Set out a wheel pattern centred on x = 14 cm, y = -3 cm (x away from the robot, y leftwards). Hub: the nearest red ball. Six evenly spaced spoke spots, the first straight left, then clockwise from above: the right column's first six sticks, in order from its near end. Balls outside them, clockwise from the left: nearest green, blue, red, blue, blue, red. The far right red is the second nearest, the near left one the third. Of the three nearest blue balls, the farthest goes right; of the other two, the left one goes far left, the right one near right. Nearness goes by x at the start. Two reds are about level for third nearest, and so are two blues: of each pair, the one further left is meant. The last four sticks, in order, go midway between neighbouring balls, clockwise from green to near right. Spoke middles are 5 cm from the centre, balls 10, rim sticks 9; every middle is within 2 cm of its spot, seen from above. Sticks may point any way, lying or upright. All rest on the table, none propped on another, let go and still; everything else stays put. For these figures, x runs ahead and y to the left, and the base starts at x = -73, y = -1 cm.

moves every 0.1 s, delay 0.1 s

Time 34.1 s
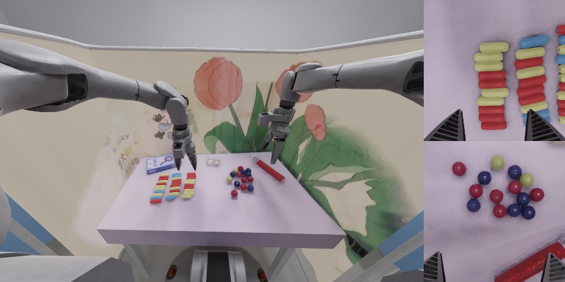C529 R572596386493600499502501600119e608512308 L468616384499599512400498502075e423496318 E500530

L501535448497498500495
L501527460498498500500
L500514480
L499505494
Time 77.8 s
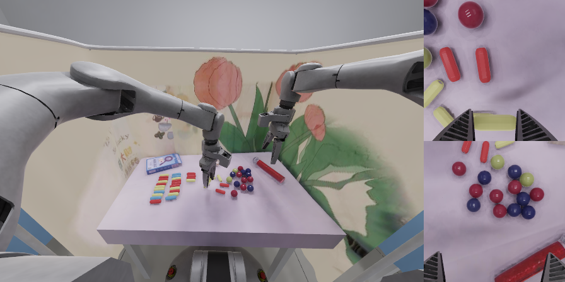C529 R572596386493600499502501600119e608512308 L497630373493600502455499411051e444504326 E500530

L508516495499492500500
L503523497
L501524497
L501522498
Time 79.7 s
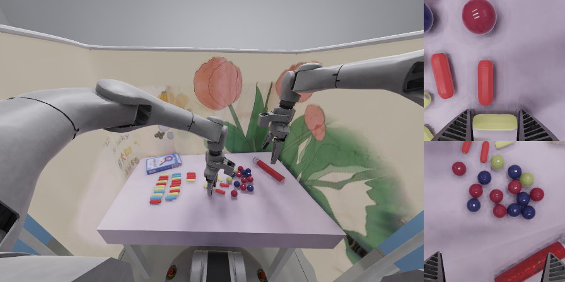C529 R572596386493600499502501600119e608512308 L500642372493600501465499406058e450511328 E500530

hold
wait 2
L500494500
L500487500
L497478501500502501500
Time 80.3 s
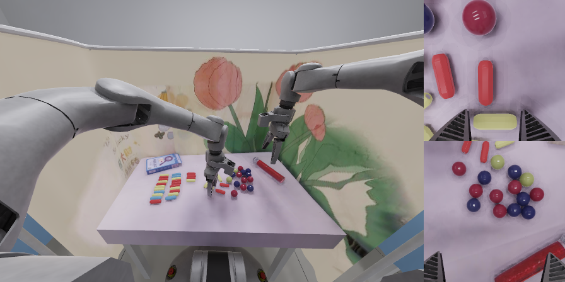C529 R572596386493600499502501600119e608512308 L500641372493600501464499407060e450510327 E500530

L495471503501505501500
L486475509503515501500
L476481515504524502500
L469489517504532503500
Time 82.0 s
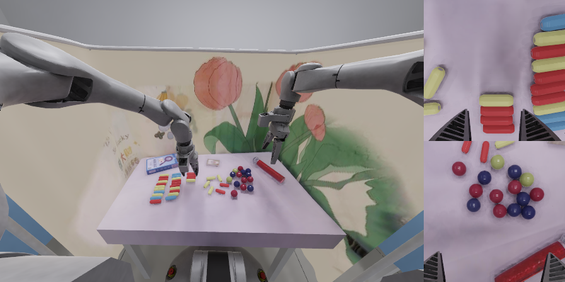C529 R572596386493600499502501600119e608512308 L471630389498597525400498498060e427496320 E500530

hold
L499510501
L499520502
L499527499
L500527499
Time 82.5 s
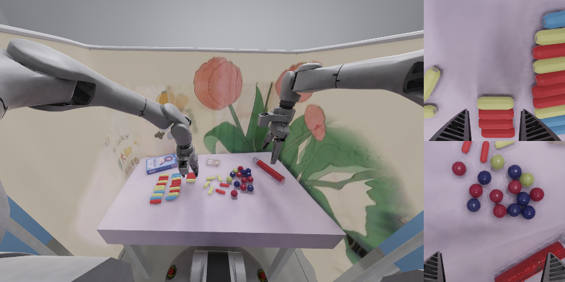C529 R572596386493600499502501600119e608512308 L470634390498596526400498499060e427498321 E500530

L500521499
L500514499
L500507500
L500503500
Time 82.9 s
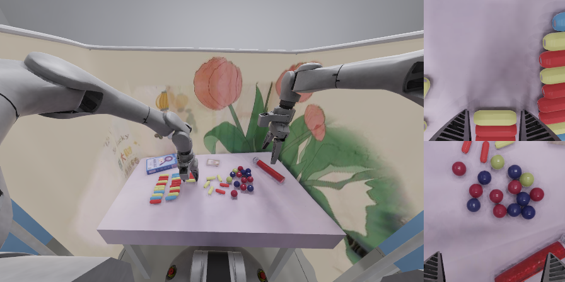C529 R572596386493600499502501600119e608512308 L470641390498597526400498499060e429502322 E500530

hold
hold
L500501501500500500495
L500501501500500500495
L500501500499500500491
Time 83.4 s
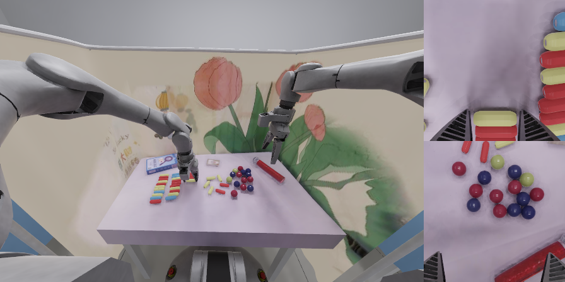C529 R572596386493600499502501600119e608512308 L470641390498597526400498498056e429502322 E500530

L500501500499500500491
L501501498499500500491
L501500498500500500491
L501500498500500500495
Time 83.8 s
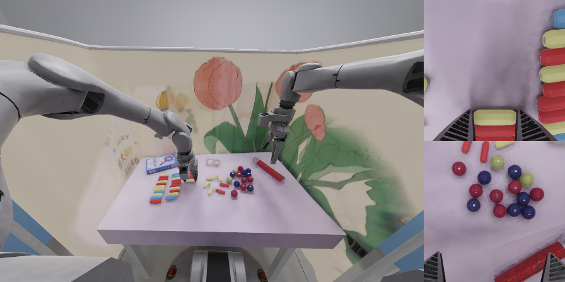C529 R572596386493600499502501600119e608512308 L470642390498597526400498498050e429502323 E500530

L501500499500500500495
L500493499499500500495
L500487499499500500506
L500476501500502500500
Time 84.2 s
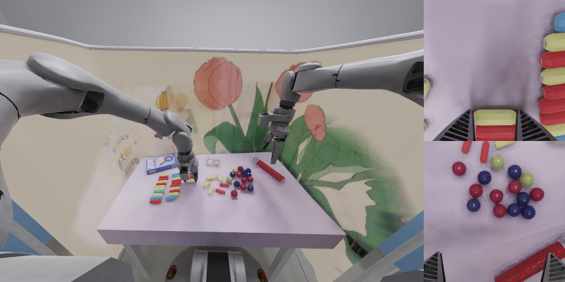C529 R572596386493600499502501600119e608512308 L470641389498597525400498498050e429502323 E500530

L501470502500504500500
L504473504500513500500
L507480506501522500500
L510488507501530500500
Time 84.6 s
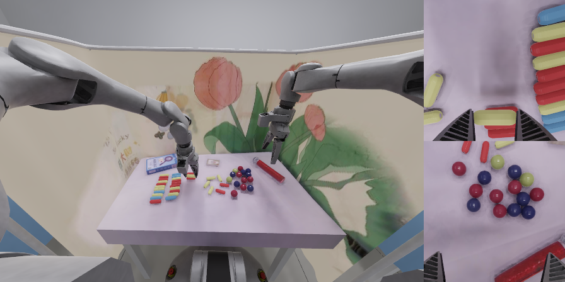C529 R572596386493600499502501600119e608512308 L472632390502597525401499512050e429497320 E500530

L512494506500535500500
L512498505499539501500
L513501504499537501500e509508506
L508501501499524501500e506507504
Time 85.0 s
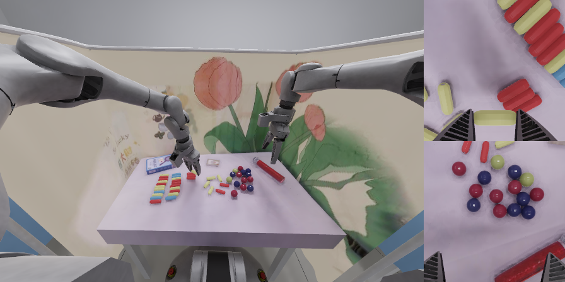C529 R572596386493600499502501600119e608512308 L479629393515596523421498561050e432496321 E500530

L506504499498526501500
L511502504499536501500
L515500506500536500500
L515499505500532500500
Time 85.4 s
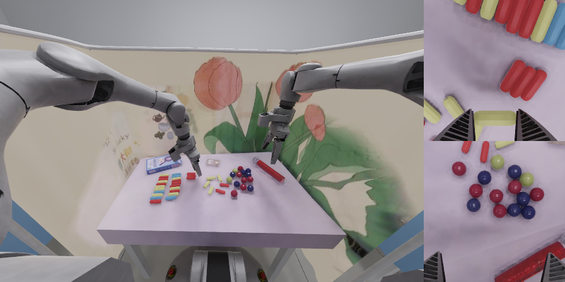C529 R572596386493600499502501600119e608512308 L482630393522597513455498589050e436498323 E500530

L511501505500522500500
L508505505500514499500
L503515503501507500500
L501522502
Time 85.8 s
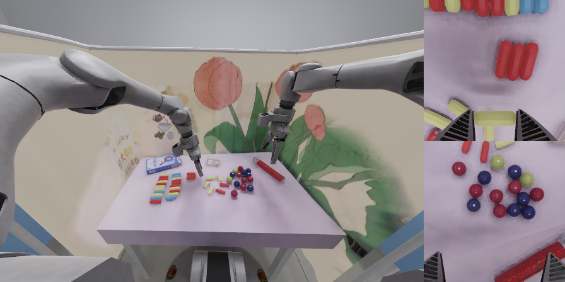C529 R572596386493600499502501600119e608512308 L487631394525597506483499598050e442501325 E500530

L499523502
L498521502
L498515502
L499510503
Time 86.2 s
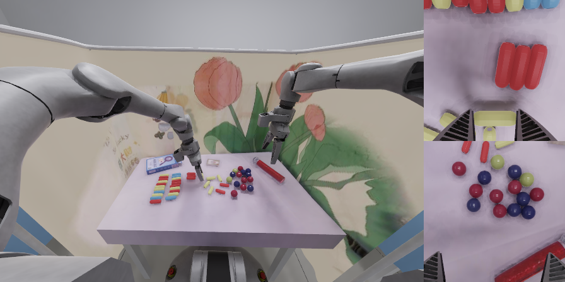C529 R572596386493600499502501600119e608512308 L487640394525597506484499599050e443506326 E500530

L499505504
L499501503
L498499503
L498499503
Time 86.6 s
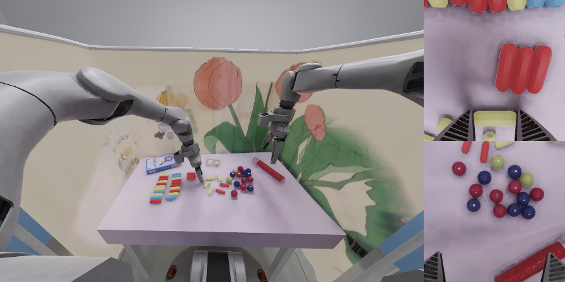C529 R572596386493600499502501600119e608512308 L487642394525597505484499599050e443508327 E500530

L498499504
L498499504
L499499503
L500500502
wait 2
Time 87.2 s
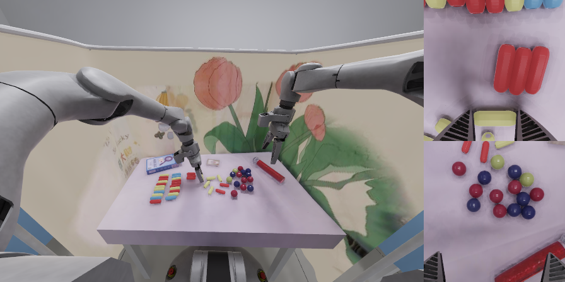C529 R572596386493600499502501600119e608512308 L487641394525597506484498599050e443508327 E500530

hold
hold
L500500500500500500514
L500500500500500500511
L500500500500500500506
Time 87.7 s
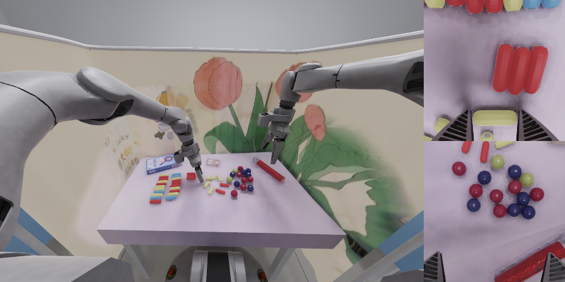C529 R572596386493600499502501600119e608512308 L487641395524597506484498599057e443508327 E500530

hold
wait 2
L500494500
L500487500
L499478499499497500500
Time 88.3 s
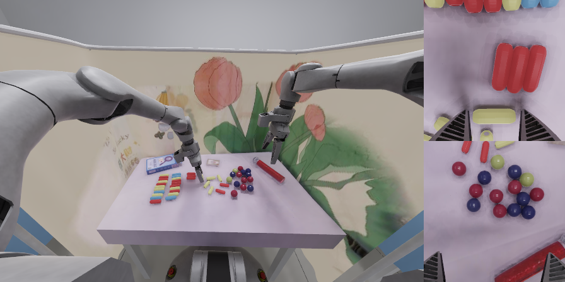C529 R572596386493600499502501600119e608512308 L487640395525597507484497599060e443507326 E500530

L497473498499495500500
L495476499500486499500
L492482499500478499500
L485491497499470500500
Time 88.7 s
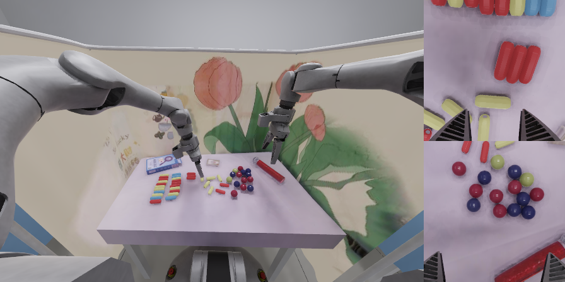C529 R572596386493600499502501600119e608512308 L486631395524597510470498595060e440501324 E500530

L483497496499464501500
L481501494499463501500
L486504492498477501500
L486504493498478500500
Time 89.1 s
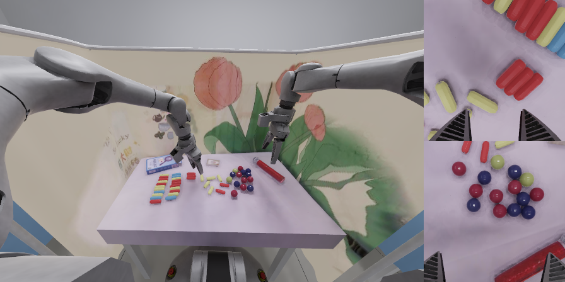C529 R572596386493600499502501600119e608512308 L480629396517596521430497571060e433499323 E500530

L492501495499480499500
L487502494499475500500
L487502495499465499500
L486502497499465500500
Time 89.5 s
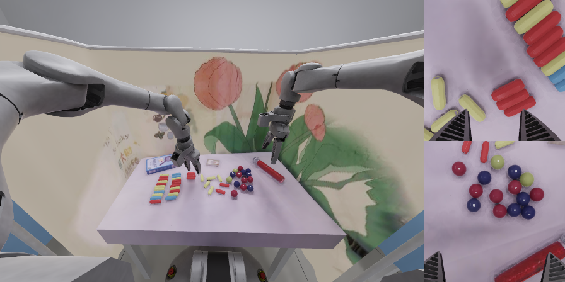C529 R572596386493600499502501600119e608512308 L475629395509597524409498541060e428500322 E500530

L487502497500469500500
L492501497500478499500e489506498
L494500498500485499500e491506498
L498502497499492499500
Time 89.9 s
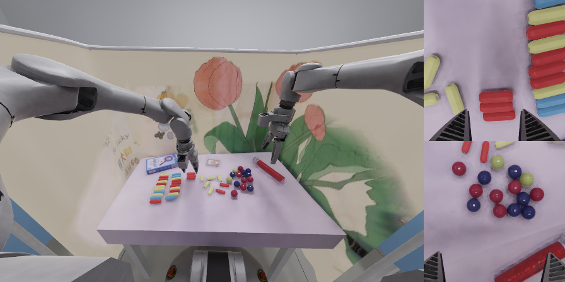C529 R572596386493600499502501600119e608512308 L470629395499596526400498503060e425502321 E500530

L502502497
L502501498
L502501498
L502501498
L502500498
hold
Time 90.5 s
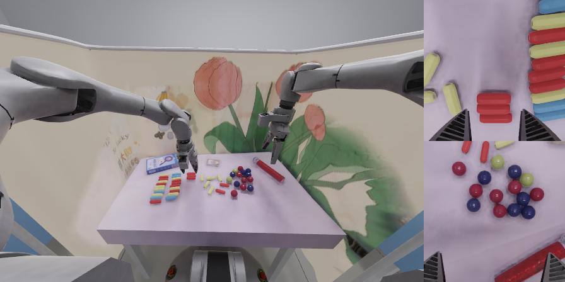C529 R572596386493600499502501600119e608512308 L469630394498597526400498498060e424502321 E500530

hold
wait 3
L500510500
L500520499
L500526499
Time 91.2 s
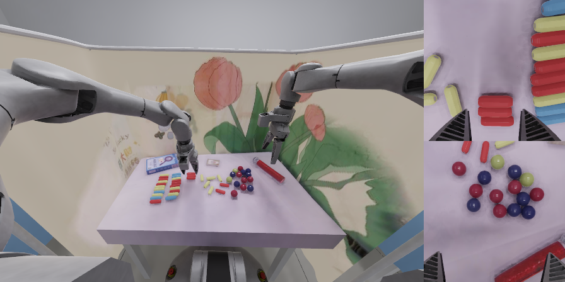C529 R572596386493600499502501600119e608512308 L470632394499597525400499498060e424504321 E500530

L499527499
L499521500
L500514500
L500507501
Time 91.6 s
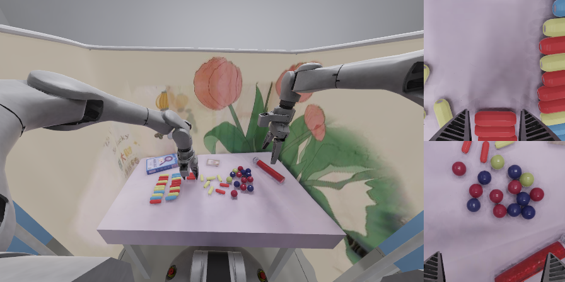C529 R572596386493600499502501600119e608512308 L470641393499597525400499498060e425508323 E500530

L499503501
L499501502
L499501502
hold
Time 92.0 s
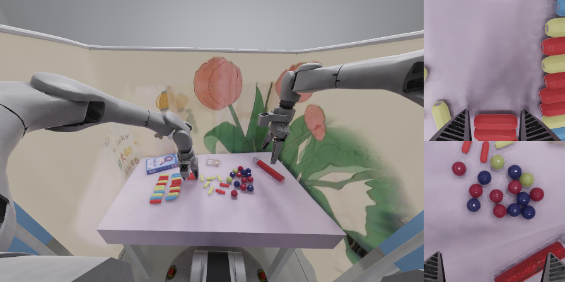C529 R572596386493600499502501600119e608512308 L470642393498597525400499498060e425509323 E500530

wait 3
L500500500500500501495
L500500500500500501495
L499500500500500500491
L499500500500499500491
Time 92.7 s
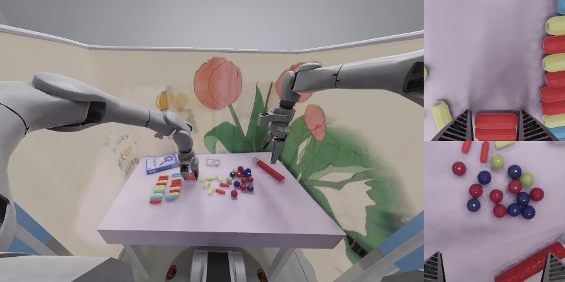C529 R572596386493600499502501600119e608512308 L470642394498597525400498498053e426509323 E500530

L499500500500500500491
L500500499500500500491
L500500499500500500495
L500500499500500500495
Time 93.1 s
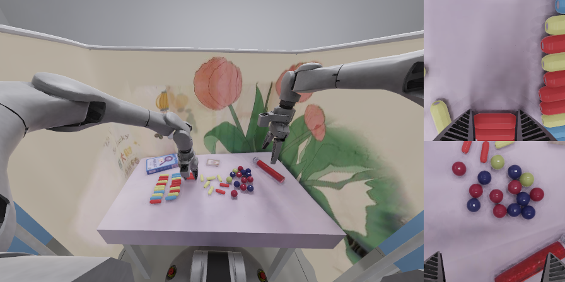C529 R572596386493600499502501600119e608512308 L470642394498597526400498498050e426509323 E500530

L500493500500500500495
L500486500500500500506
L507477502500499500500
L514470504500498500500
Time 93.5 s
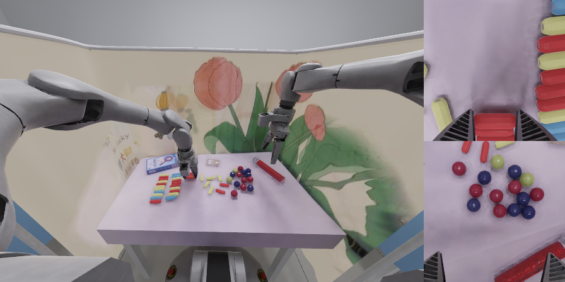C529 R572596386493600499502501600119e608512308 L470639394497597525400498497050e426507323 E500530

L536474512500495500500
L554481520500491500500
L566492523501489500500
L570501522500489500500
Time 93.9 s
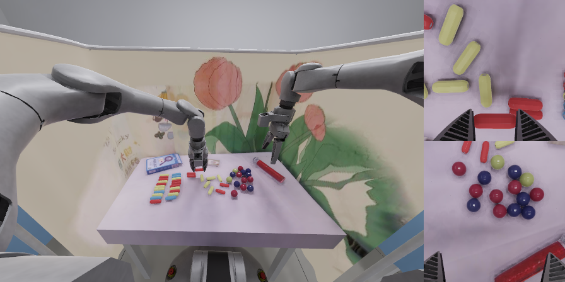C529 R572596386493600499502501600119e608512308 L485629399495597525401498487050e438506325 E500530

L557507516500491500500
L543510510500494500500
L523517503500497500500
L510524498
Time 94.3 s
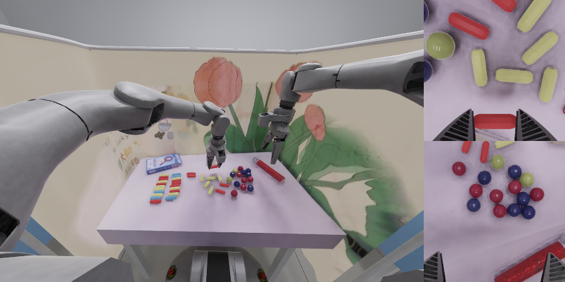C529 R572596386493600499502501600119e608512308 L504630405492597525403499475050e459513327 E500530

L502525499
L501522500e512513499
L501515499e511508499
L504508500
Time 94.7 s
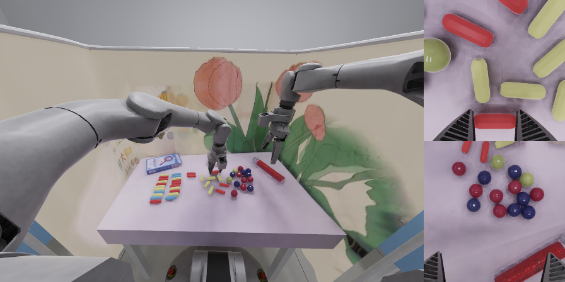C529 R572596386493600499502501600119e608512308 L505640405492597524403498475050e464519327 E500530

L503502502
L502501500
L502500499
L502500499
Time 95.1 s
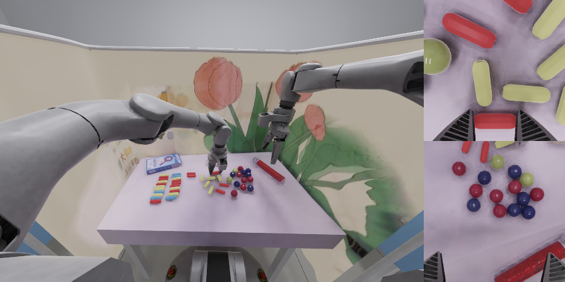C529 R572596386493600499502501600119e608512308 L506642405492597525403498475050e465519327 E500530

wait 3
R500500500500500500460 L501500500500500500514
R500500500500500500460 L501500500500500500511
R500500500500500500460 L500500500500500500506
R500500500500500500468
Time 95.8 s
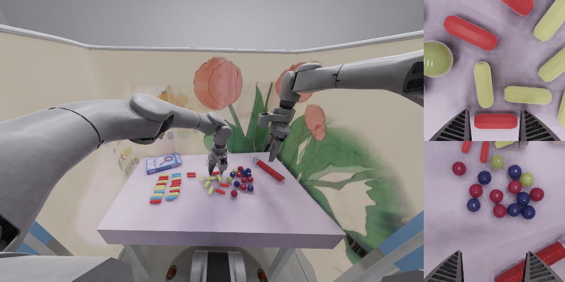C529 R572596386493600499502501600069e608512308 L506642405492597525403498475060e465519327 E500530

R500500500500500500478
hold
hold
hold
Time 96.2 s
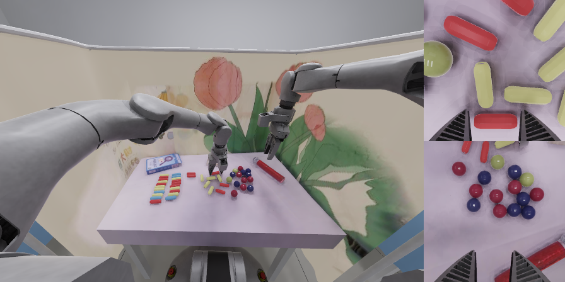C529 R572596386493600499502501600041e608512308 L506642405492597525403498475060e465519327 E500530

hold
L500493500
L500486501
L496474501
Re497486499 L492467499
R497503498500499499500e497483498 L475469499499502500500
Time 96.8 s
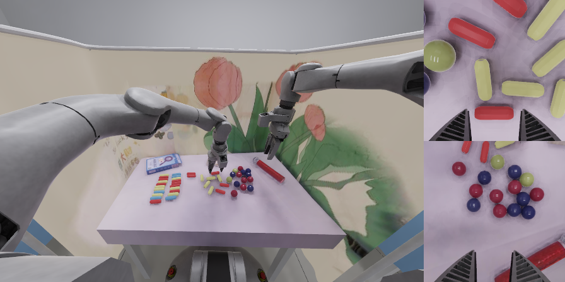C529 R572597385493600498503502600041e608512308 L505635404492597524403498475060e462515327 E500530

R492498502503498499500 L460475497499504500500
R481515489502496498500 L443483494498506500500
R473526481501495496500 L433487494498507500500
R462535473501493494500e488491506 L425489492498508500500
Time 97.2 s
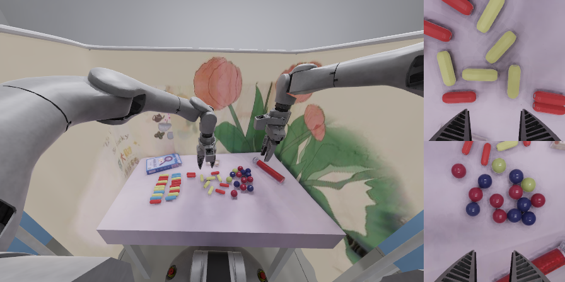C529 R566600385496600502498498600041e607508308 L488628403494597522402498481060e447506326 E500530

R455542469502492493500e482494511 L421488491498508499500
R453542468503490493500 L421488490497507499500
R452545465503490493500 L423489490497507500500
R457544466502492493500 L432490492498507500500
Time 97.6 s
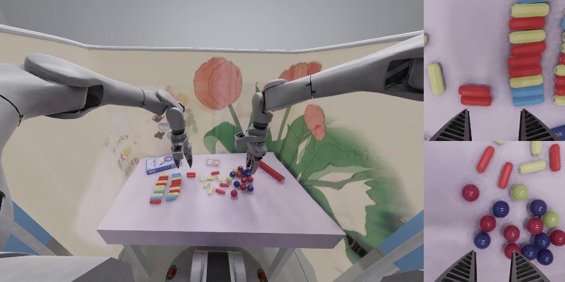C529 R547614376504600508485493599041e600508313 L457624400497598519400498493060e427501322 E500530

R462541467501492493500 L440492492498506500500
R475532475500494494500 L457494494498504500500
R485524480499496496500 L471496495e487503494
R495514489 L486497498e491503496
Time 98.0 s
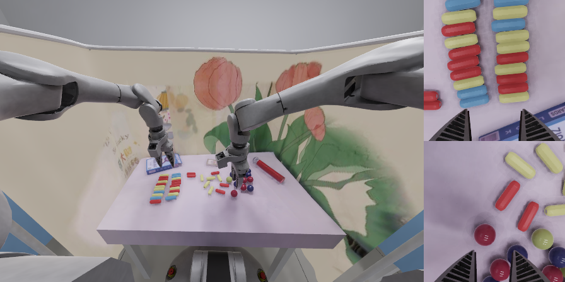C529 R531626367510599512474491596041e588513319 L436621398498599517400498500060e419501318 E500530

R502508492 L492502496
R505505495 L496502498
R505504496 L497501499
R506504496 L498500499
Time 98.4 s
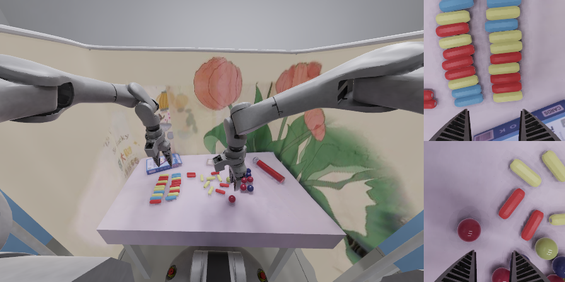C529 R529628366510599512473491596041e586515320 L434621398499599517400499500060e417501317 E500530

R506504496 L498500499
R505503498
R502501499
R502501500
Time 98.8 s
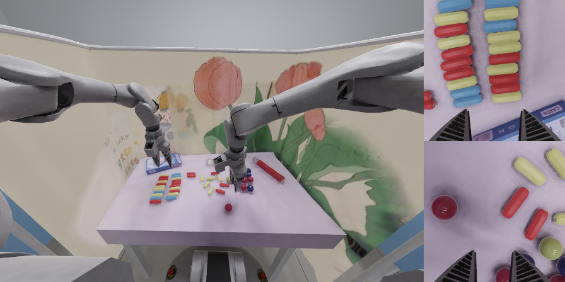C529 R530629365511599511473492596041e586515320 L434621398498599517400498501060e417501317 E500530

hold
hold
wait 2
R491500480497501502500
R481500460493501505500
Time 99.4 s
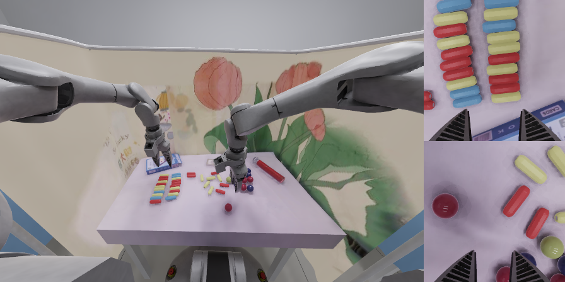C529 R530629364511599510474493596041e586515320 L434621398498599517400498501060e417501317 E500530

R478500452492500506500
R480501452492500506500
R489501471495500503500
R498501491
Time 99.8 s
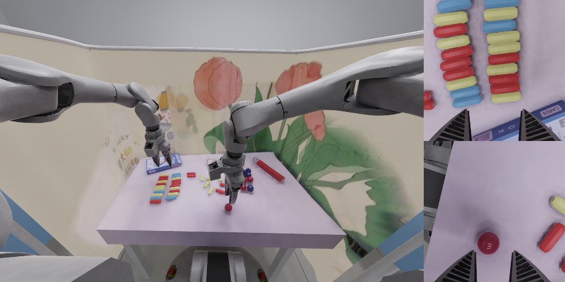C529 R521629348503600501474500597041e588516320 L434621398498599517400498501060e417501317 E500530

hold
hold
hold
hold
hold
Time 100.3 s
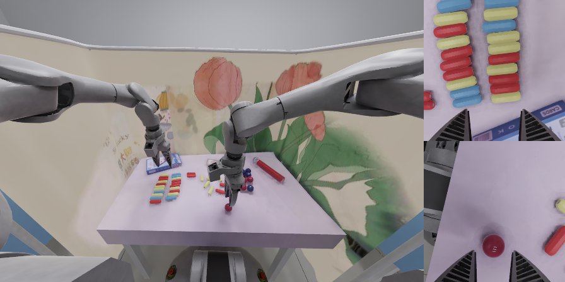C529 R521629346502600500475501597041e588517320 L434621398498599517400498501060e417501317 E500530

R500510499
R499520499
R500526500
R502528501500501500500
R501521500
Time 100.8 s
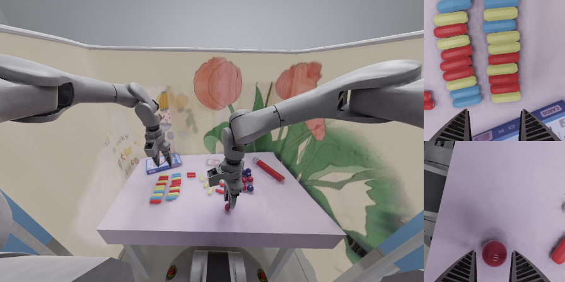C529 R520636345502600499475501597041e587522321 L434621398498599517400498501060e417501317 E500530

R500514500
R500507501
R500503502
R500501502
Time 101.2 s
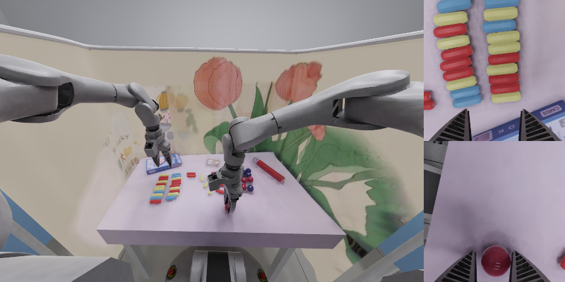C529 R521641345502600499476502597041e587525321 L434621398498599517400498501060e417501317 E500530

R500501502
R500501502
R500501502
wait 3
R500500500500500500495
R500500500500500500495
